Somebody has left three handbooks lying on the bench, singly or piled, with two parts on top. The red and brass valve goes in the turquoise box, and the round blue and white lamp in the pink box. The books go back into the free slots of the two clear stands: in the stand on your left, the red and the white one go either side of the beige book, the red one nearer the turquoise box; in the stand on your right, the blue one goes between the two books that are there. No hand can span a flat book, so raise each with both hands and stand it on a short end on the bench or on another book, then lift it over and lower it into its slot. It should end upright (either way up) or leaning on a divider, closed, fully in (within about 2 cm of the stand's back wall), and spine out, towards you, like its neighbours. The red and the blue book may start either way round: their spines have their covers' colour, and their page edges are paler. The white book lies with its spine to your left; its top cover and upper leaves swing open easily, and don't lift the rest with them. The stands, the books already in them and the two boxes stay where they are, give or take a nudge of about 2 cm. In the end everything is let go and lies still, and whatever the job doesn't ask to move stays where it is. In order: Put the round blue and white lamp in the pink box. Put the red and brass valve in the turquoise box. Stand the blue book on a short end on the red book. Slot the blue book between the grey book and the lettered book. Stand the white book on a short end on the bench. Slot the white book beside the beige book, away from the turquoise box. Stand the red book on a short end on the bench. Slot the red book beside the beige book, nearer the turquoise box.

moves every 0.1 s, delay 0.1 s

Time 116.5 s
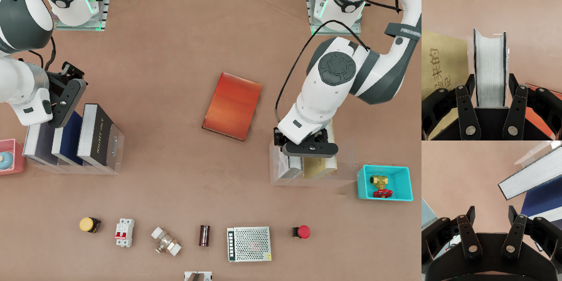C572 R408693348516591537447540425059e372598434 L557714312498599484400499506056e611604421

L504505507
L504508508
L504509508
L504509508
L504509508
L504508508
R513503507501503500500 L503494506
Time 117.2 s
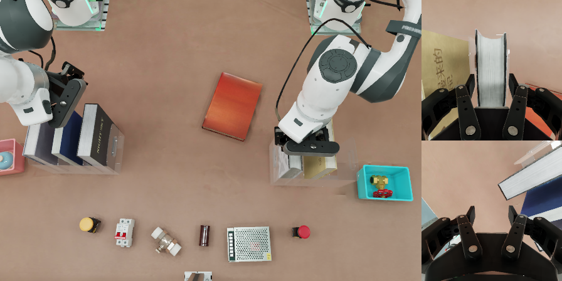C572 R408693348516591537447540425059e372598434 L557713312499599484400500505056e611603422

R526507514502506499500 L502479504
R538510520503509499500 L501466503
R543514524503511499500 L499456502
R544518525503512499500 L497459512501502502500
R543519526502512499500 L493467523503505504500
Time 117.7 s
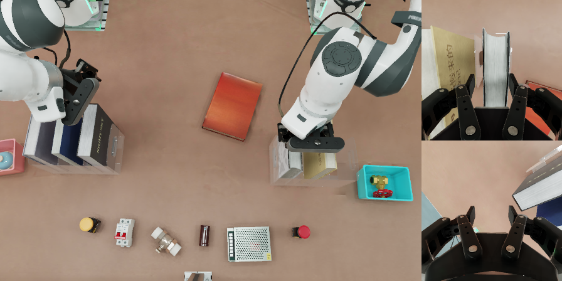C572 R418695352520590540442544431059e373598435 L559706313501599484400502504056e611602425

R540521526502512500500 L491480536504508507500
R539522526502512500500 L491491545506510508500
R538523526502512500500 L493497550506511509500
R538523526502512499500 L494498550505511509500
R538523525502512499500 L493499549504511509500
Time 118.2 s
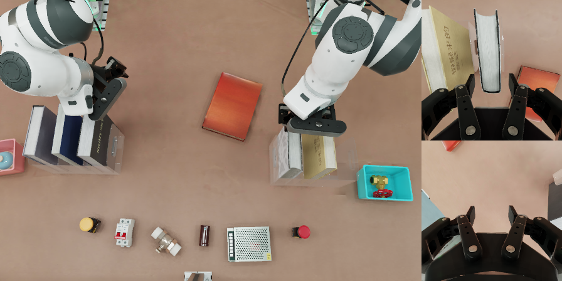C572 R434702360527587541435547441059e376598436 L557700324496599488401497513056e613597433

R537524525502512499500 L493500548504511509500
R537524525502512500500 L492505546503511510500
R537525525502512500500 L492509544503511510500
R538525524502512500500 L492514541503510510500
R538526523503511500500 L493518539503510509500
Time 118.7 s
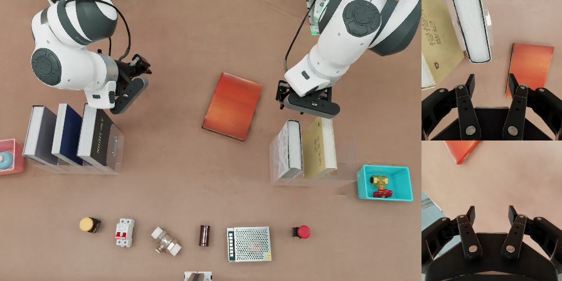C572 R449709368534585540429551451059e378598437 L555702340487599495404489525056e615593443

R538527523503511500500 L492519537502510509500
R538529522503511500500 L491520536502510509500
R538530521503512500500 L491520535502510510500
R538531521503512500500 L491520535502510510500
R538531521503512500500 L490520534502510510500
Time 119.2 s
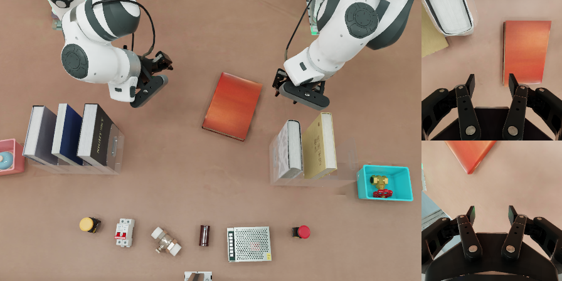C572 R464716377540583540425555462059e382599437 L554711353480598503409480535056e615592448

R538530521503512501500 L490520534501510510500
R537530521503511501500 L488520533501510510500
R537530521503511501500 L488520533501510510500
R537530521503511501500 L489520532502510510500
R537531520503512501500 L489521531502510510500
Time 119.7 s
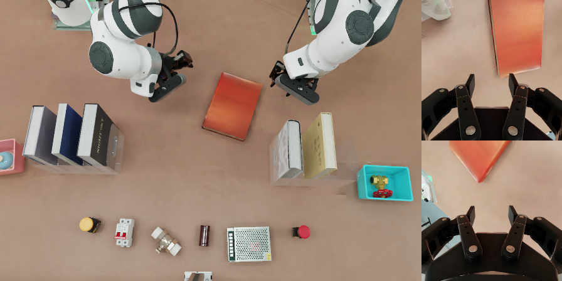C572 R479723384546580538422557474059e387602435 L552721365472596511416471545056e615592448

R537531520503512501500 L488522530502510510500
R537531521503512501500 L487524528502510510500
R537531521503511501500 L486527527502510510500
R537530520502511501500 L485530525502511510500
R526524513501508501500 L486524515501507508500
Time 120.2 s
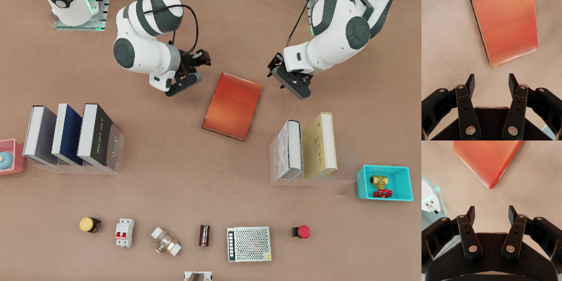C572 R493732392552577536421559487059e393605433 L551729378466592519425462554056e614592448

R525522510501508501500 L486523512501507508500
R524520507502508500500 L485521510502506508500
R524519507502508500500 L485520510502506508500
R519518505501506501500 L487517508501504507500
R516519504500505502500 L487516505501503506500
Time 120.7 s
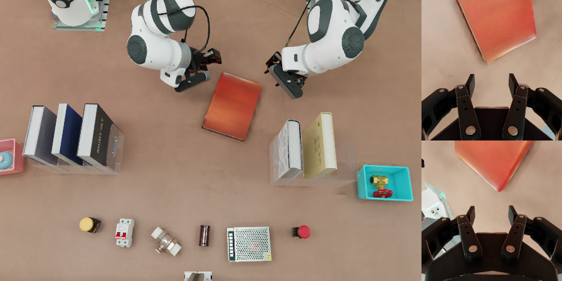C572 R502736397556576534421561495059e398608432 L550737384463589526433456560056e613594443

R513519503500505502500 L488515503500502505500
R511519503500504501500 L488514501500502505500
R510518503500504501500 L488513500499501505500
R509518502499504501500 L488513500499501505500
R509518501499503501500 L488512499499501505500
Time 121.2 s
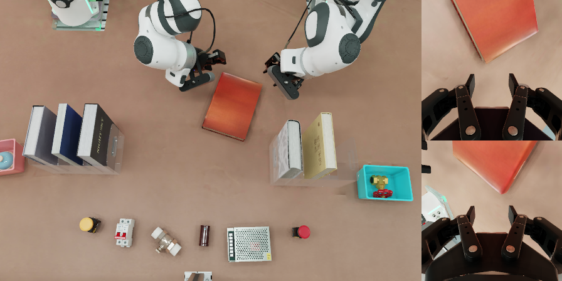C572 R506740399557575533421561499059e401611431 L550741386462588528437453562056e612595439

R509518502499503501500 L488512500500501505500
R508517502 L489511499500500504500
R506515501 L489509498499500504500
R504512500 L488506496499499504500
R503510499 L488504496499499504500
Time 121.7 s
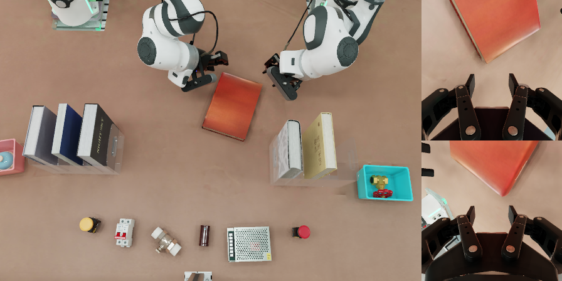C572 R508742400557575533421561501059e402612430 L550744387462588529438452563056e612596437

R502509499 L488503496499499504500
R502509499 L488503496499499504500
R502510500 L488503496499499504500
R501510500 L488503496499499504500
R501510500 L488503496499499504500
R501510500 L490503496499499503500
R501510500 L493503496
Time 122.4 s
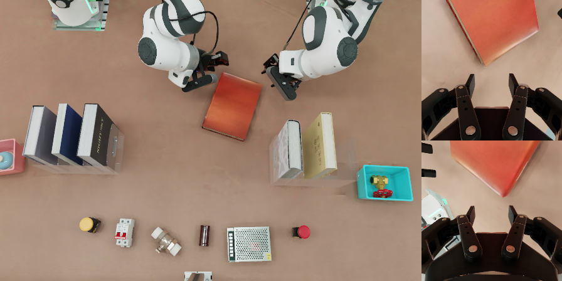C572 R508742400558575533421561501059e402613429 L548744387460587529439452563056e611596437

R501510500 L495502496
R501509501 L496500497
R501507501 L497499497
R501504500 L497499497
L497499497
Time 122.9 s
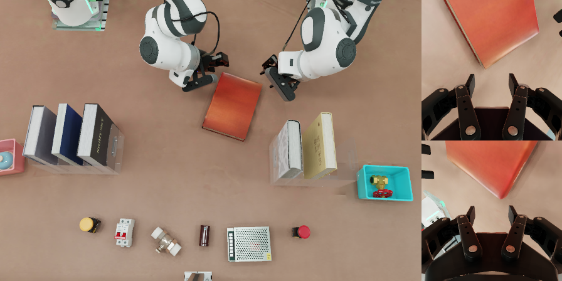C572 R508745400557576531420560501059e404614429 L547745387460587528439451563056e611597435

R500498497 L497499497
R500498497 L497499497
R500498497 L497499498
R499498498 L498499498
R499498498 L498500499
R499498498
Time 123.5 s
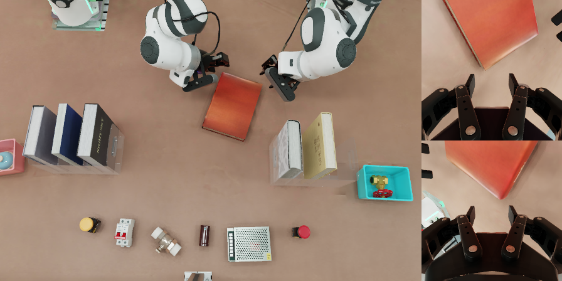C572 R509745400557576531420560501059e404614429 L547745387459587528439451563056e611597435

R499498498
R499498498
R502506496 L496508500
R505512495 L493514501
R506516495 L492519501
R506515496 L493516501
R506515496 L493515501
R506512497 L494512500
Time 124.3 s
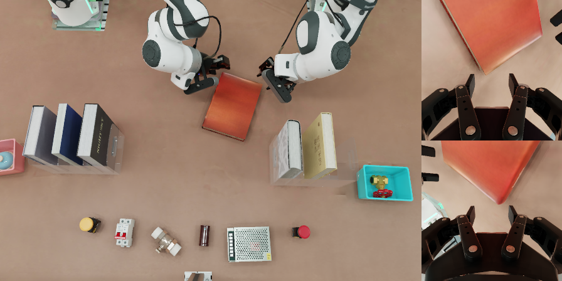C572 R510749399557576531420560501059e405616428 L545749387459587528439451563056e609599432

R507510497 L495510499
R506509498 L495509500
R506509498 L495508500
R506509498 L495508500
R506509499 L496508500
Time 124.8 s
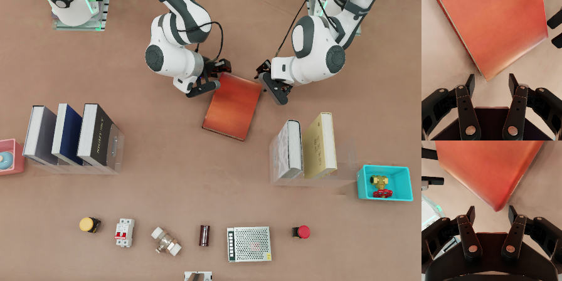C572 R511752398557576531420560501059e407619426 L543753387459587528439451562056e608601428

R505506499 L497505500
R504504500 L498503500
R503502500
R502501500
hold
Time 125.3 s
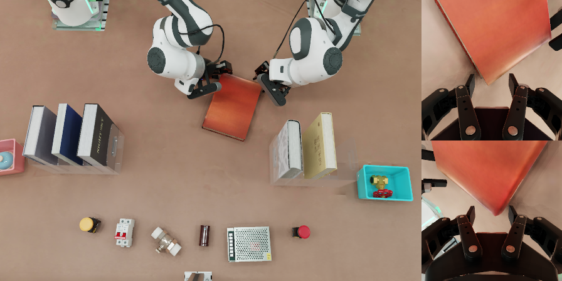C572 R512754398557576531420560501059e408621425 L542755388459587528439451562056e607602426

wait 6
R503499499 L498498501
R506499498 L495498501
R507498498 L493497502
R507498497 L492498503
R507498497 L493498504
R508497496 L492498505
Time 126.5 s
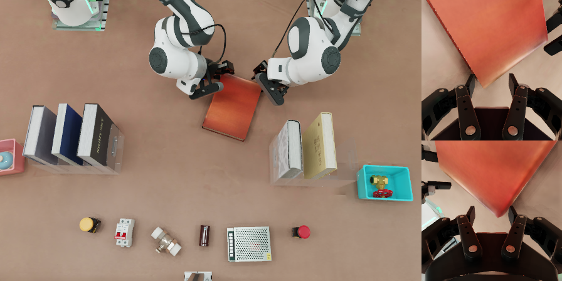C572 R514754398558576531420561500059e409621425 L541755388459587528440451563056e607602426

R512495494 L487497507
R516493492 L483496509
R520491491 L479495512
R523489489 L475494514
R522482490 L474488514
R521475490 L472481514503500501500
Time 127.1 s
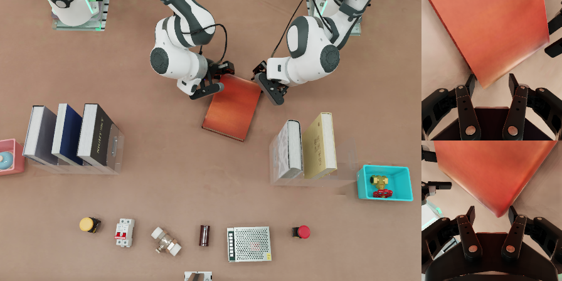C572 R514754397557576531419559501059e409621425 L541755387460588526438453563057e606602426

R520470492500500498500 L473476515505501501500
R518465494501500497500 L473471516506502501500
R518459496502500497500 L473465517507502501500
R517454499502500496500 L473460519509503500500
R516448500503500496500 L473455521510504500500
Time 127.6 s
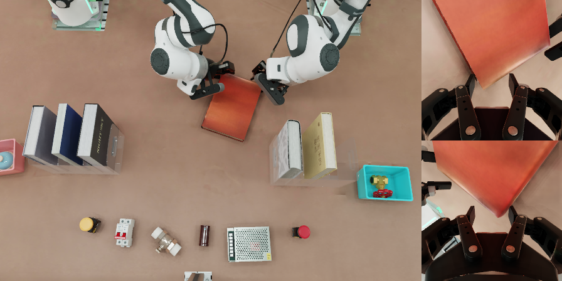C572 R514752398556576532419559502060e409621426 L540753387460588526436453560057e607601427

R514445502503500496500 L473451523511505500500
R513443503503500496500 L472449524512505499500
R512442503503501496500 L472447525512505499500
R511442501502501496500 L472447525513504498500
R510442500502501496500 L472447524513504498500
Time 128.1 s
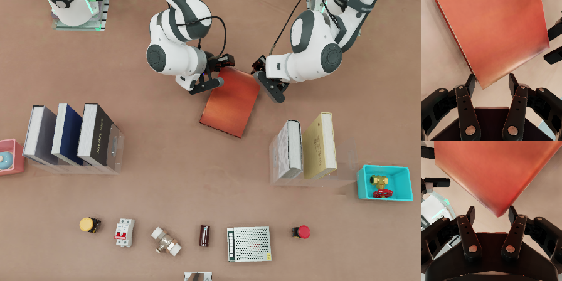C572 R513743400557573537420560505060e405616428 L539744388462586534435449556057e609598433

R509443498503501496500 L472448523513504498500
R508444496503501496500 L472449522513504498500
R507444493503502496500 L470452518514504498500
R507445490503502496500 L468455516514503497500
R509445486503502496500 L468456512514503497500
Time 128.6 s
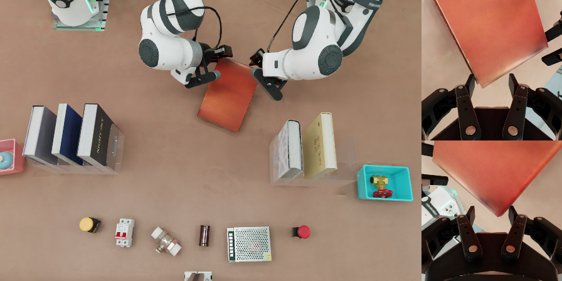C572 R511731403558570542421561508060e400610431 L536732390464582544433444550057e610597436

R510445482503502496500 L467456510515503497500
R511446478503502496500 L467457506515503497500
R512447474502502496500 L467459502516503497500
R512451470502502496500 L467463497516503497500
R511453467502503496500 L467466493516502497500
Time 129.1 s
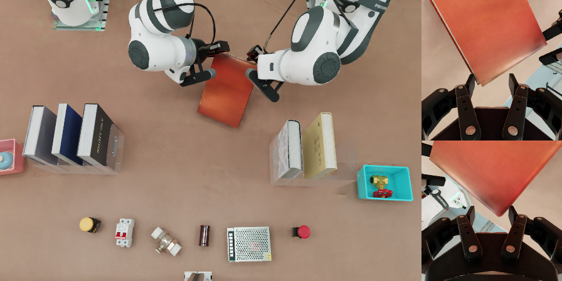C572 R508720401560565547423563512060e395607432 L533720387468578554431442543057e610598434

R512459463503503496500 L467469489516502497500
R512463461503503496500 L467471487515502497500
R511466459502503497500 L467474486514502497500
R511468459501503497500 L468475485513502497500
R511472459501502498500 L469478484510502498500
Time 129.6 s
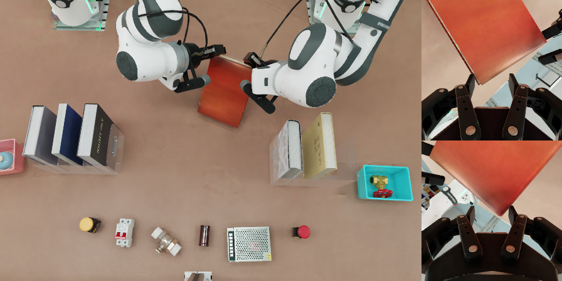C572 R504712393562561550425564515060e392607430 L530712380471572563429439536057e608603424

R510474459 L470479484508501499500
R510477459 L471481483506501499500
R509478458 L471483482505501499500
R509480458499503499500 L471484481505501499500
R508482457498503499500 L471486480504501499500
